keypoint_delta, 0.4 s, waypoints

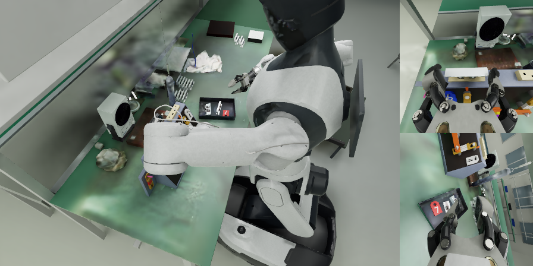R 169 794 922, -85 34 -41, -50 -77 39, 36. L -202 751 564, -86 41 32, 35 0 94, 100. Camera 995, 0 79 62, 100 0 0

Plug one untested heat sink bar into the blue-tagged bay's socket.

R500500500502503498498496502 L499504500486499461515499538
